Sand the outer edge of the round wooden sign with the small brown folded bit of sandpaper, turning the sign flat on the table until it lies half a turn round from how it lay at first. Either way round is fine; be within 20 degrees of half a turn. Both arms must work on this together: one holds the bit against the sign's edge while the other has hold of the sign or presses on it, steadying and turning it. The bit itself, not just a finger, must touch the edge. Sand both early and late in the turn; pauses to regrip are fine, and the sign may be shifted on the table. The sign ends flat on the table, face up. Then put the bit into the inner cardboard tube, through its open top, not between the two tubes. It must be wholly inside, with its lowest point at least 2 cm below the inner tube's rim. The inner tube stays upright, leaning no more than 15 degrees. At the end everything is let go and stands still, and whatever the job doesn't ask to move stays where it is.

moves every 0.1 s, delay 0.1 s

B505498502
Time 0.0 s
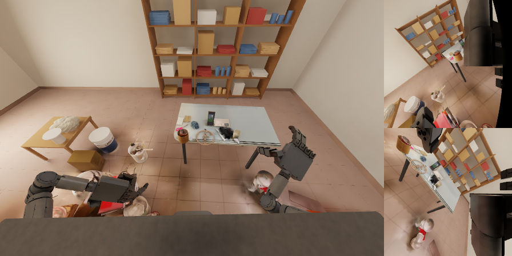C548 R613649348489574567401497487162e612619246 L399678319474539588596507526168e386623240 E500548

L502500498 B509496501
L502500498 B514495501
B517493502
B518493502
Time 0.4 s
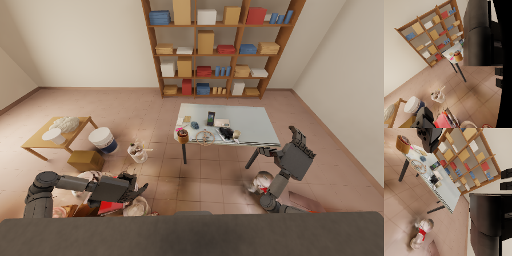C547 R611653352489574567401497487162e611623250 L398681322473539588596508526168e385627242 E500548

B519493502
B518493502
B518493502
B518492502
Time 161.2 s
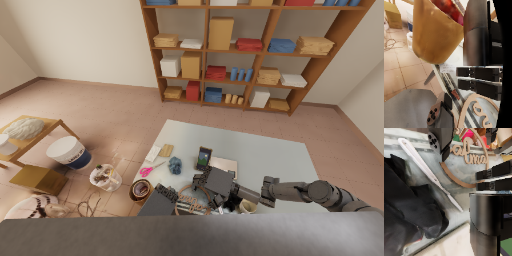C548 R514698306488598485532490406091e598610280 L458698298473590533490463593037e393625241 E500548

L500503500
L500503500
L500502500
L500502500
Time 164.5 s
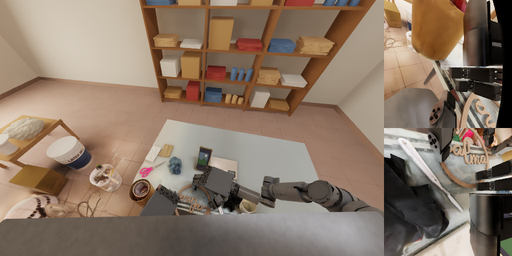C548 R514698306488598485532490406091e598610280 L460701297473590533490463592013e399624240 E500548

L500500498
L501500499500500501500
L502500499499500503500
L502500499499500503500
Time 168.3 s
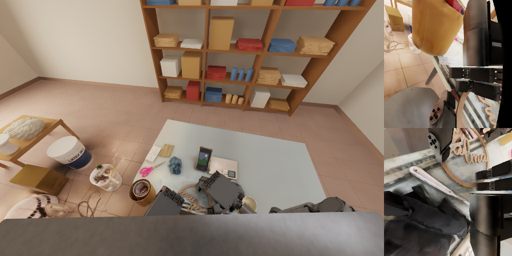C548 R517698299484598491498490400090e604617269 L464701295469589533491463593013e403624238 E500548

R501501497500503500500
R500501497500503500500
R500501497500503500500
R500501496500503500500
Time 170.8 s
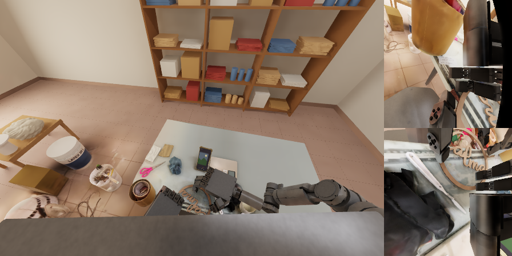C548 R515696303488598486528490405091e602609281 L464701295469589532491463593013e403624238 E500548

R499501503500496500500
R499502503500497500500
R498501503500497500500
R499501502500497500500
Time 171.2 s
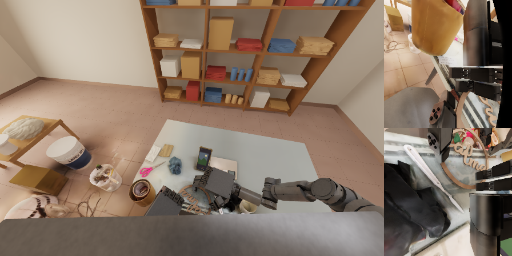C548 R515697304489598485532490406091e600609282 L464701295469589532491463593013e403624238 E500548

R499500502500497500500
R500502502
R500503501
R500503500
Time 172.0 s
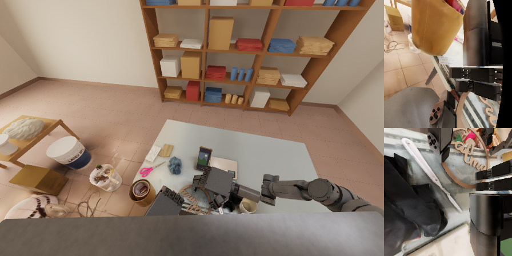C548 R515697305489598485536490407090e598609281 L464701295469589532491463593013e403624238 E500548

hold
hold
hold
hold
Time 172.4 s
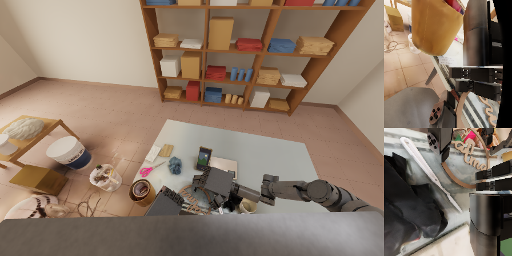C548 R515698305489598485536490407090e598610280 L463701295469589533491463593013e403624238 E500548

R502501498500503500500 L500501500
R502501497500506500500
R502501496500506500500
R503500496500505500500
R503501496499505500500
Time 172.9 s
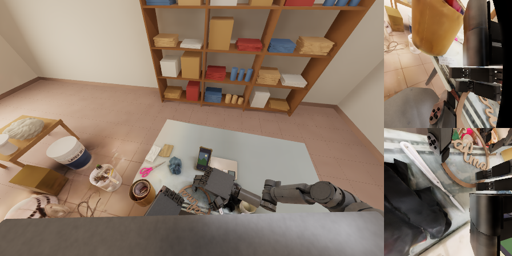C548 R515698304488598487528491404090e600611279 L463701295468589533491463592013e403624238 E500548

R501501497499505500500 L501501500
R501501498500503500500
R501501497500502500500
R501501498500503500500
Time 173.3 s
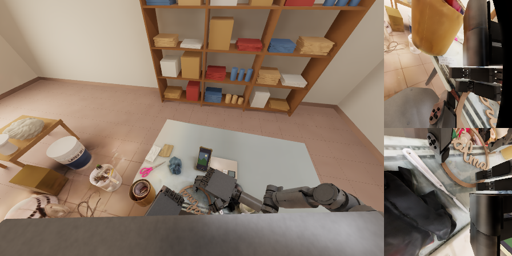C548 R516698303487598487523491403090e602612278 L464701295468589533491463592013e404623238 E500548

R501501498500504500500
R501501497500503500500
R501500497499503500500
R502500498500504500500
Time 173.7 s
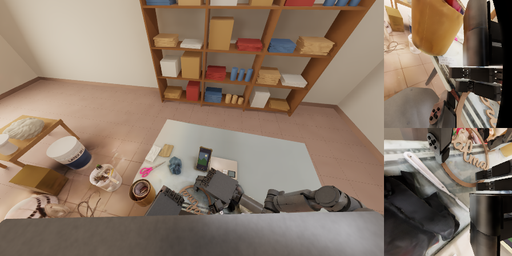C548 R516698302486598488518491402090e603613277 L464701295468589533491463592013e404623238 E500548

R501501497500503501500
R501501497499503500500
R501501497500503500500
R501501497500503500500
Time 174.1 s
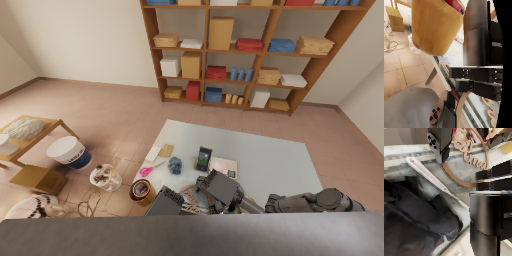C548 R516698301485598488513490401090e604614275 L464701295468589533491463592013e404623238 E500548

hold
hold
hold
hold
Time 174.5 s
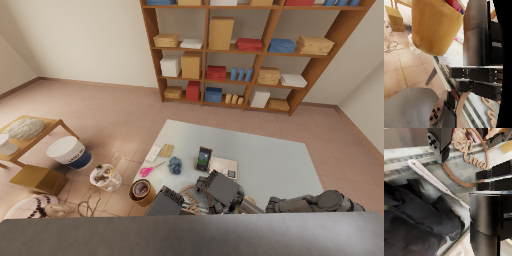C548 R516698300485598489511490401090e604615274 L464701295468589533491463592013e404623238 E500548

hold
R500500498500504500500
R501501496500507500500
R501501494499506500500
R500501494500506500500
R500501495500505501500
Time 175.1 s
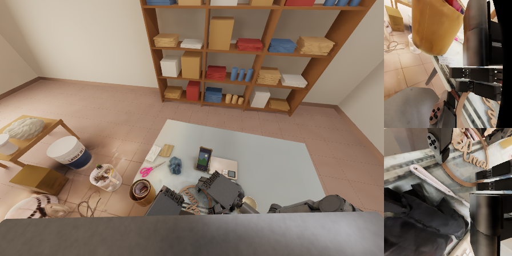C548 R517698299485598490502491400090e605616270 L464701295469589533491463592013e404623238 E500548

R501501496499504500500
R501501498500503500500
R500501497500503500500 Le495501500
R500501497500504500500 Le495501500
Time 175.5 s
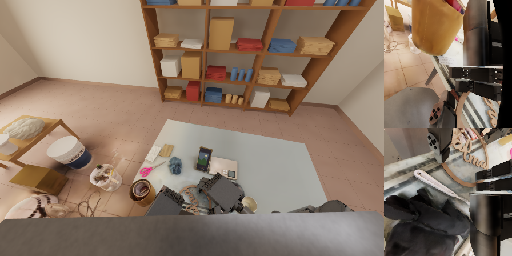C548 R517698298484598491496490401090e604618267 L464701295469589533491463593013e404623238 E500548

R500501497500503500500 Le495501500
R500501497500503500500 Le495501500
R500500497500503500500 L501500500e495501500
R500501497499503500500 Le495501500
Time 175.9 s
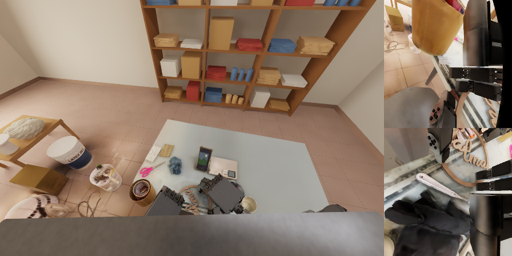C548 R517698297483598492491491401090e604619264 L464701295469589533491463593013e404623238 E500548

R500501497500503500500 Le495501500
R500501497500503500500 Le495501499
R500501497500503500500 Le495501500
R500500497500503500500 Le495501500
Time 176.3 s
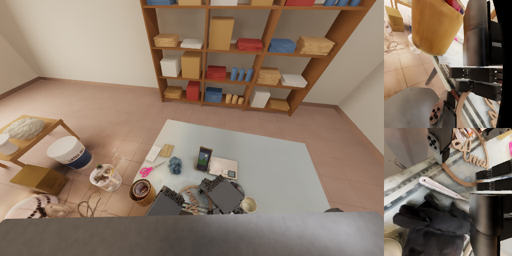C548 R517698296483598493486491401090e603620262 L464701295468589533491463592013e404623238 E500548

R500501497499503500500 Le495501500
R499501498 Le495501500
Le495501500
Le495501500
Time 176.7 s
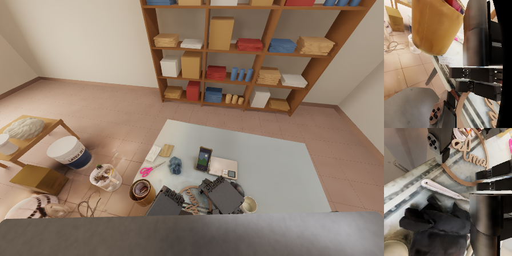C548 R517698295483598493483490402090e602621261 L464701295468589533491463592013e404623238 E500548

Le495501500
Le495501500
R501497500 Le495501501
R500493500 Le495501501
R498495503500494500500 Le495501500
R496497505501486500500 Le495501500
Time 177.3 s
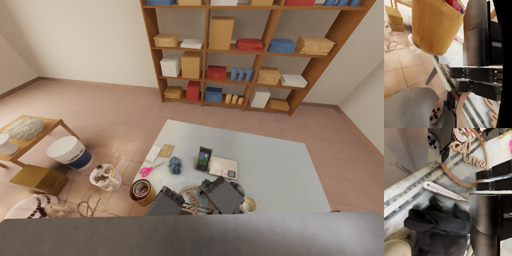C548 R516697294483598492486489402091e603620262 L464701295469589533491463593013e404623238 E500548

R497497509501484500500 Le495501501
R497496510501484500500 Le495501501
R498498511501485500500 Le495501500
R499500511501487499500 Le495501500
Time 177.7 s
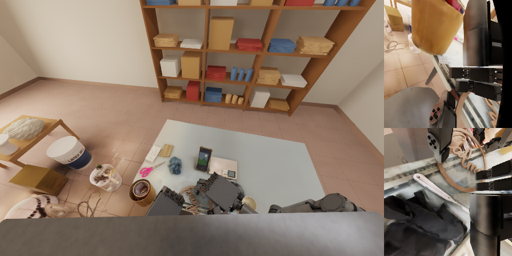C548 R515695297485598487512489401091e605614273 L464701295469589532491463593013e404623238 E500548

R499500510501489499500 Le495501500
R500499507501494500500 Le495501500
R499501505501495500500 Le495501500
R498502505500493500500 Le495501501
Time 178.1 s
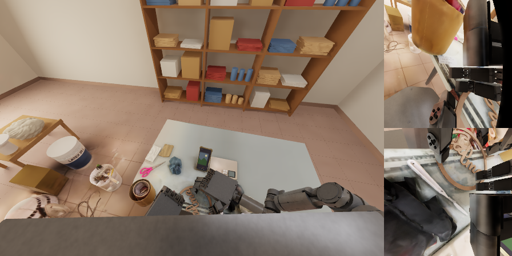C548 R515696300487598487523490403091e604611279 L464701295469589532491463593013e404623238 E500548

R498502506500492500500 Le495501501
R499502506500493500500 Le495501500
R499502506501494499500 Le495501500
R499503503501497500500 Le495501500
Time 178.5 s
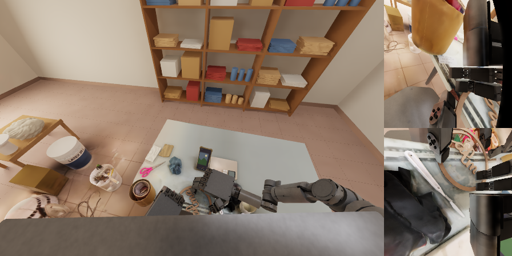C548 R514697302489598485534489407091e600609281 L464701295469589532491463593013e404623238 E500548

R499503501 Le495501500
R500503500 Le495501500
R500503500 Le495501500
R500503500 Le495501501
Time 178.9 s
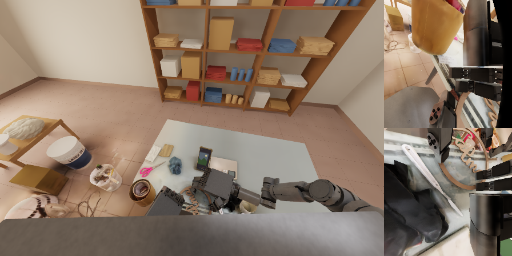C548 R514697303489598486535490407091e599610281 L464701295469589532491463593013e404623238 E500548

R500502500 Le495501501
R500501500 Le495501500
R500501501 Le495501500
R501501502 Le495501500
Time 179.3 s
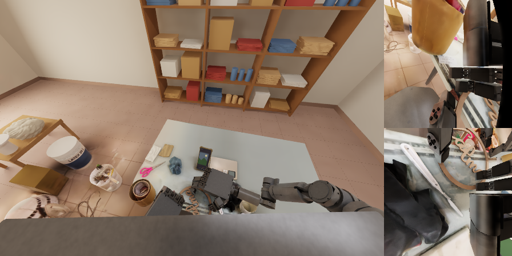C548 R514698303488598485535490407091e598610280 L464701295469589532491463593013e404623238 E500548

R501501502 Le495501500
R501501502 Le495501500
R501501502 Le495501501
R501501502500501499500 Le495501501
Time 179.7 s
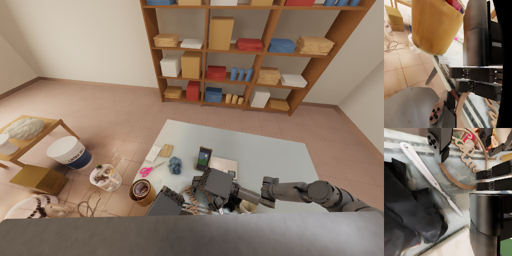C548 R514697304488598485535490407091e598610280 L464701295469589533491463593013e404623238 E500548

R502500503 Le495501500
R502500503 Le495501500
R501501503 Le495501500
Le495501500
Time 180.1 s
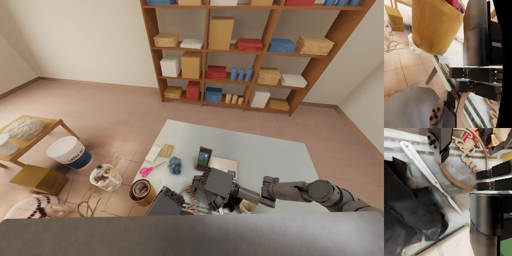C548 R514698304488598485534490407090e598610281 L464701295469589532491463593013e404623238 E500548

Le495501500
Le495501500
Le495501500
Le495501500
R501500498500504500500 Le496501501
R502501496500507500500 L501500500e496501500
R502501495500507501500
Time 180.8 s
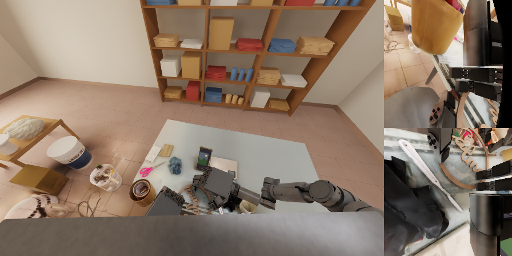C548 R515698305488598486529490405090e600610280 L464701295469589532491463593013e404623238 E500548

R502501495500506500500 L501500500
R502501495499505500500
R501500496499505500500
R501501497500504500500
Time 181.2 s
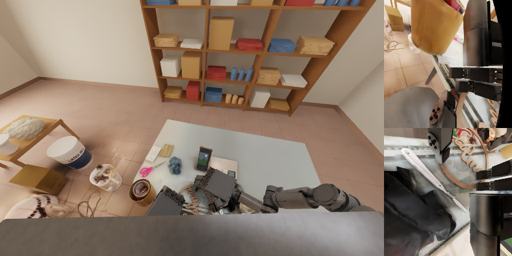C548 R515698303487598487522490403090e602612278 L464701295469589533491463593013e404623238 E500548

R501501497500503501500 L501501500
R501501497500503500500
R501501497500503500500 Le496501499
R501501497500504500500 Le495501499
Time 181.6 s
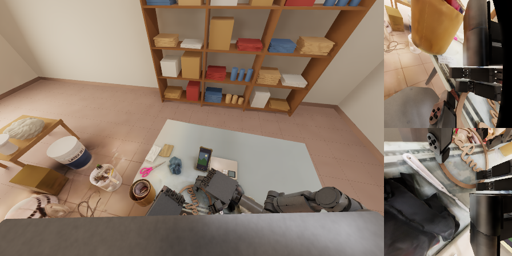C548 R516698302486598488516491402090e603613276 L464701295468589533491463593013e405623238 E500548

R501501497499504500500 Le496501500
R500501497499503500500 Le496501500
R501501497500503500500 Le495501499
R501500497500503500500 Le495501499
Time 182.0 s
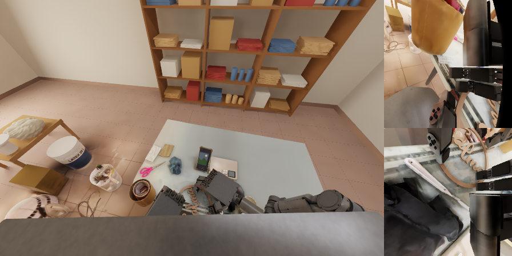C548 R516698301485598489511491401090e604614274 L464701295468589533491463593013e405623238 E500548

R501501497500503500500 Le495501499
R500501497500503500500
R500501497500503500500
R500501498500503500500
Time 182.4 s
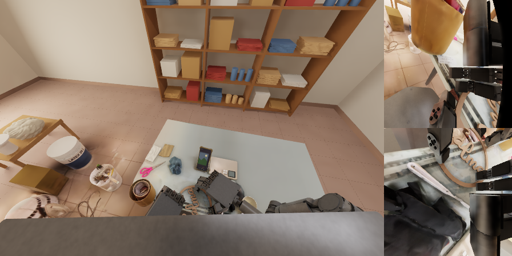C548 R516698300485598490506491401090e604616272 L464701295468589533491463592013e405623237 E500548

hold
hold
hold
hold
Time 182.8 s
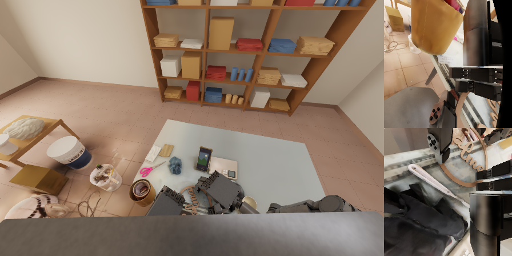C548 R516698300484598490504491401090e604616270 L464701295468589533491463592013e405623237 E500548

R501501496499504500500
R501501494499509500500
R501501492500509500500
R500501493500507500500
R500501494499506500500 Le495502500
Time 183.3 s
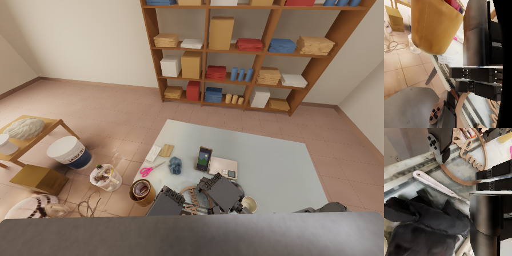C548 R517698298484598492492491401090e604619265 L464701295468589533491463592013e405623237 E500548

R499500494499506500500 Le495502500
R500501495500506500500 Le495502500
R499501495500505501500 Le494502499
R499501495500504500500 Le494502499
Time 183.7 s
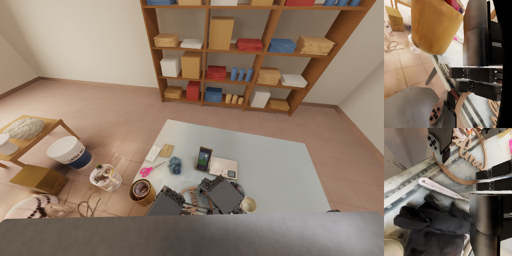C548 R517698296483598494483491402090e602621261 L464701295468589533491463592013e405623237 E500548

R500501496500504500500 Le494502500
R500501497499503500500 L499500499e494502500
R499500497499503500500 L499500500e494502499
R499500497
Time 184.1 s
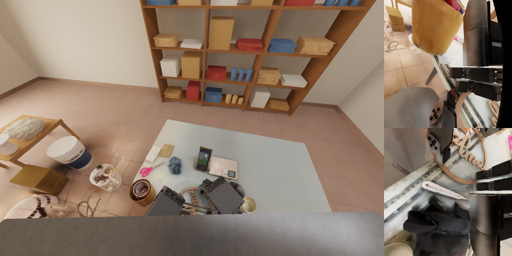C548 R517698295483598494479491403090e601622258 L464701295468589532491463593013e404623237 E500548

R499501497500503500500
R500501498500504500500
R499500497
R499500497500502500500
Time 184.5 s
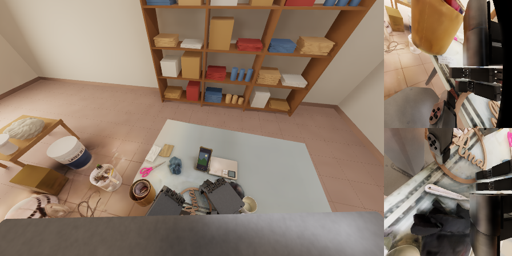C548 R517698294483598495474491404090e599623255 L464701295468589533491463592013e404623237 E500548

R499501497500504500500
R499501497500504500500
R499500496
R499500496500502501500
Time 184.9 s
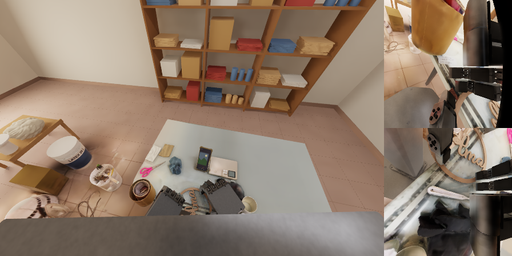C548 R517698293483599496470491405089e597623253 L464701295468589533491463592013e404623237 E500548

R499501497500503501500
R499501498
hold
hold
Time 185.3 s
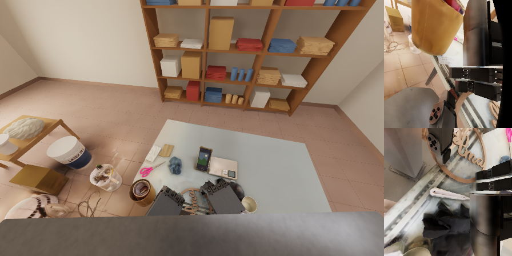C548 R516698292483598497467491406089e596624251 L464701295468589533491463592013e404623237 E500548

hold
R499500500 L497500500
R500499500 L494500501
R500496499 L494498501
R499493500 L495497501
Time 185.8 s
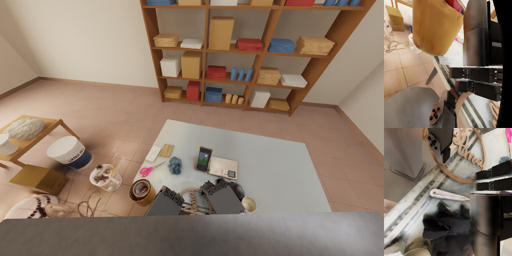C548 R516697291482598496468490406091e597623253 L463700295469590532491464593013e401624237 E500548

R498495502500492500500 L497494500
R497498504499484500500 L498492500
R498499507500483500500 L499492501
R498499507501483500500 L500492501
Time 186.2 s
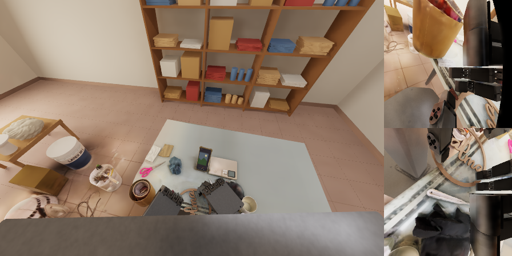C548 R514696292483598492486489402091e602621261 L463697295469590532491463593013e395625237 E500548

R497498506500482500500 L500492501
R497498507500482500500 L499492501
R499499508501488499500 L499489501
R500500507501494499500 L499487502
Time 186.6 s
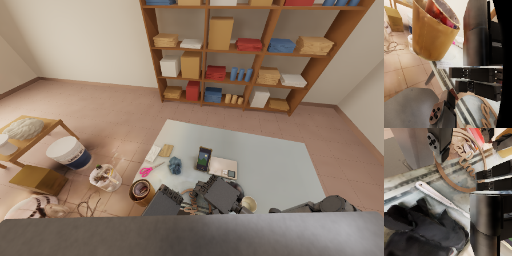C548 R513695294486598488510489401091e605616272 L463693295469589532491463593013e391625237 E500548

R500500505500495500500 L500486502
R500500505501495500500 L500486502
R500500505501495500500 L499486503
R500501504500495500500 L499486503
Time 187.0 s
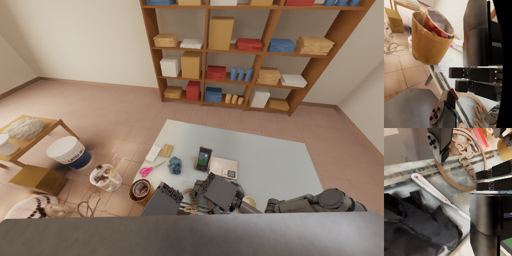C548 R513695295486598487517489402091e605613276 L463687296469589532491463593013e386625237 E500548

R499500503500496500500 L500488503
R499500504500496500500 L499489502
R499501504500495500500 L499487502
R499502505501494500500 L500486503
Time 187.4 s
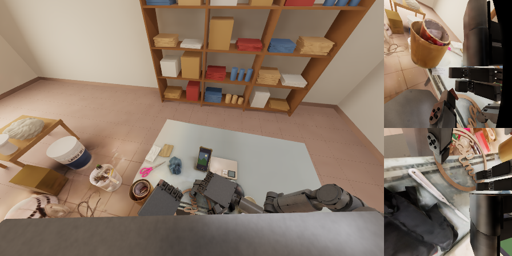C548 R513696296487598485523489403091e604612278 L463683296469589532491463593013e383624237 E500548

R499502505501495500500 L500486503
R499502505500495500500 L499486503
R498501504500495500500 L500485503
R499501504501496500500 L500488503
